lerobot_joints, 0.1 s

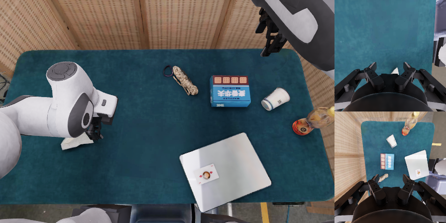R joints -22 -1 22 -106 0 105 40, 560 -243 391, 0 0 -100, -99 -10 0, 74. L joints -3 -11 4 -160 0 145 49, 357 250 129, -8 -1 -100, -100 6 8, 85. Camera 133 -20 868, 37 5 -93, 9 -100 -2
{"right_j1.pos": -21.7, "right_j2.pos": -0.5, "right_j3.pos": 22.2, "right_j4.pos": -105.9, "right_j5.pos": 0.2, "right_j6.pos": 105.4, "right_j7.pos": 39.7, "right_grip.pos": 87, "left_j1.pos": -3.4, "left_j2.pos": -11.0, "left_j3.pos": 4.1, "left_j4.pos": -160.1, "left_j5.pos": -0.3, "left_j6.pos": 144.6, "left_j7.pos": 48.8, "left_grip.pos": 99}

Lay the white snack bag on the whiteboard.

{"right_j1.pos": -21.7, "right_j2.pos": -0.5, "right_j3.pos": 22.2, "right_j4.pos": -105.9, "right_j5.pos": 0.2, "right_j6.pos": 105.4, "right_j7.pos": 39.7, "right_grip.pos": 88, "left_j1.pos": -0.4, "left_j2.pos": -13.9, "left_j3.pos": 7.4, "left_j4.pos": -163.4, "left_j5.pos": 3.2, "left_j6.pos": 146.6, "left_j7.pos": 56.1, "left_grip.pos": 100}
